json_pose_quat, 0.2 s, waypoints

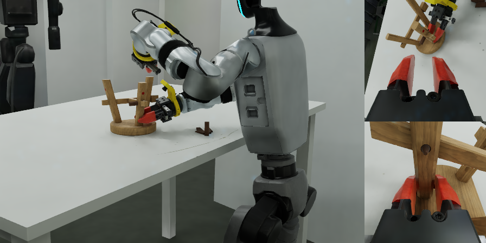R 345 74 47, 46 86 -25, 89 -41 23, 19. L 225 183 214, 56 -66 -50, -77 -19 -61, 20. Camera -548 1095 352, 57 -79 -23, -81 -59 1
{"right": {"position": [0.345, 0.074, 0.047], "rotation": [0.252, -0.625, -0.483, -0.560], "gripper": 0.019}, "left": {"position": [0.225, 0.183, 0.214], "rotation": [0.021, 0.589, -0.637, 0.497], "gripper": 0.020}}

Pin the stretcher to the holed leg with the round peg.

{"right": {"rotation": [0.252, -0.625, -0.483, -0.559], "gripper": 0.033}}
